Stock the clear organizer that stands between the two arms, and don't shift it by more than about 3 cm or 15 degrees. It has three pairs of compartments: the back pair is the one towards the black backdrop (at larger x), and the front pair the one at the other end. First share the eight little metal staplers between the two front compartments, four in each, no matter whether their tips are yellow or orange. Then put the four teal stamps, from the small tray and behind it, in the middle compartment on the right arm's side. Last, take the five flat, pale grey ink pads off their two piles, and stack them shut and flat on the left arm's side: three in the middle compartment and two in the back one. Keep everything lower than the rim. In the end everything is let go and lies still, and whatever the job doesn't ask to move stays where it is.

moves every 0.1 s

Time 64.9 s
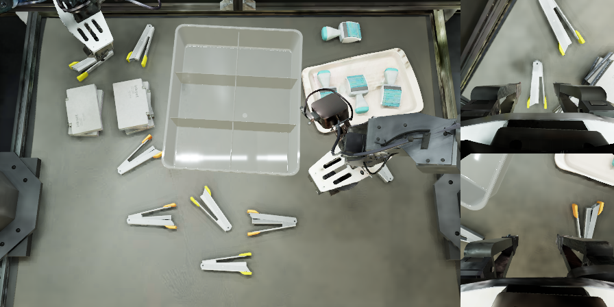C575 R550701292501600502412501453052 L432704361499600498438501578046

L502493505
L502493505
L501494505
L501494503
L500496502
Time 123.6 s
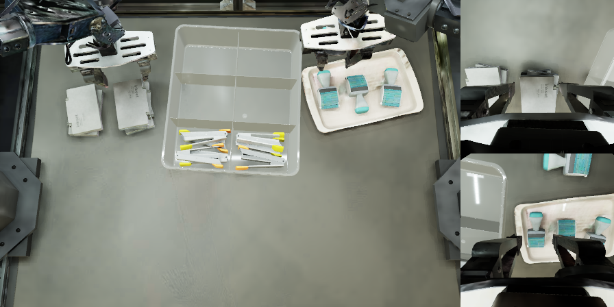C575 R550693343501600502401501489041 L448700340502600502402502479064

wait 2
R499515499
R499529499
R498536499
R499537499
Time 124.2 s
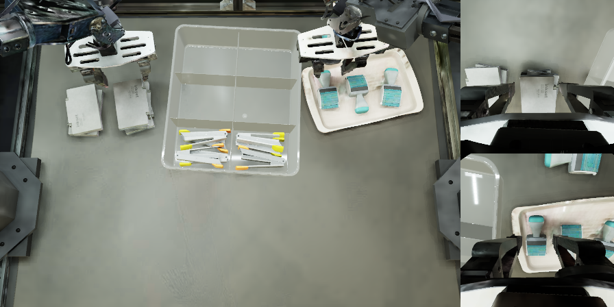C575 R549702343501600502401502489041 L448700340502600502402502479064

R499530499
R499523499
R500517499
R500513499
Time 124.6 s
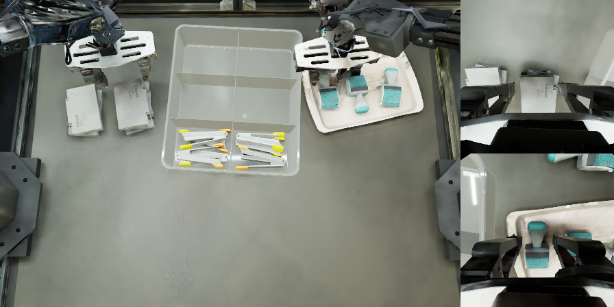C575 R549710343501600502401502489041 L448700340502600502402502479064

R500508499
R500504499
R500501499499499500460
R500500500499499500460
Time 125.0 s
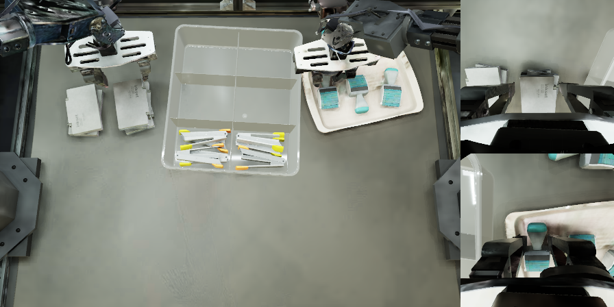C575 R549712343501600502401501489025 L448700340502600502402502479064

R500500500499499500472
R500500500500499500478
R499500500500500500478
R499500500500500500478
R500483501
